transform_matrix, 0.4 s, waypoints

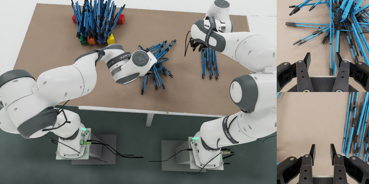R 515 -317 123, 0 5 -100, 1 -100 -5, 32. L 326 21 110, 29 2 -96, -5 -100 -3, 54. Camera -188 -4 1097, 38 2 -93, 7 -100 0
right matrix: 1.000 0.007 0.004 0.515 0.007 -0.999 0.048 -0.317 0.004 -0.048 -0.999 0.123; gripper: 0.032
left matrix: 0.957 -0.048 0.287 0.326 -0.055 -0.998 0.019 0.021 0.286 -0.034 -0.958 0.110; gripper: 0.054

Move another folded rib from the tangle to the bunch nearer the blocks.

right matrix: 1.000 -0.007 0.004 0.516 -0.007 -1.000 0.000 -0.325 0.004 0.000 -1.000 0.122
left matrix: 0.963 -0.060 0.262 0.347 -0.059 -0.998 -0.013 -0.012 0.262 -0.003 -0.965 0.072
